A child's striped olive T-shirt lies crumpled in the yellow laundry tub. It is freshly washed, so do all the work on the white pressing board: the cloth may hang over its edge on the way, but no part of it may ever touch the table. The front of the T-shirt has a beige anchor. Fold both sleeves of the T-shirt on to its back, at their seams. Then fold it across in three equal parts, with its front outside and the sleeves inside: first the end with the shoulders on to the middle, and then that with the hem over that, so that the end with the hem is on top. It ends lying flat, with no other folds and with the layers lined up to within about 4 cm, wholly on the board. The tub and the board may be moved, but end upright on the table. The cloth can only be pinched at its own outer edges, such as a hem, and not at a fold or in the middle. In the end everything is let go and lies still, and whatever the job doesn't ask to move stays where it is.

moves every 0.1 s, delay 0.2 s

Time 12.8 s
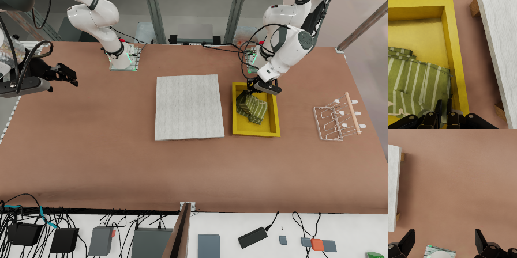C571 R383623331497599512404501473084e367568439 L579688369477597495404478517011e621566472

R586479539484475490491 L522404489487459489490
R586480540484474490500 L521404490487457488490
R584481539484474490495 L519404491488456487490
R583483537485474490500 L517404493489455486490
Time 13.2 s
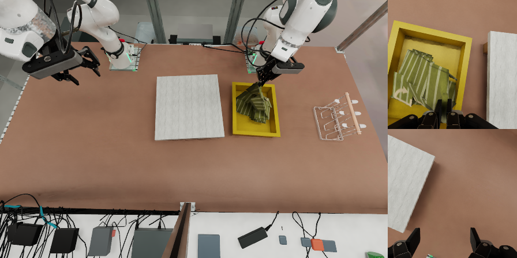C571 R409617338504600499413503451073e367566449 L584661365489597477402485484011e618573493

R583484534487475489500 L514404494490456485490
R583485532488476488500 L511403494491456485490
R584485529490477487500 L509404495492458485490
R585485528492478487500 L507405496493459486490
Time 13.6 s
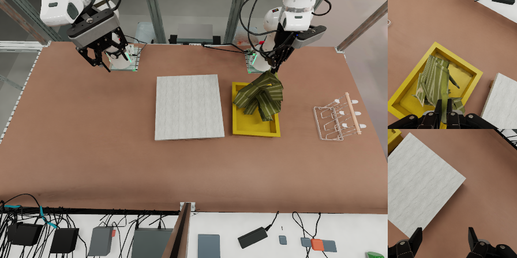C571 R436611348516598486429502430070e366565459 L586633362513593467416493446011e607579500

R586484527493479487500 L504410496494462487490
R587484525493479487500 L501415495496465489490
R590484522493478487500 L499424494497470491490
R592484519493478487500 L499430494499473492490
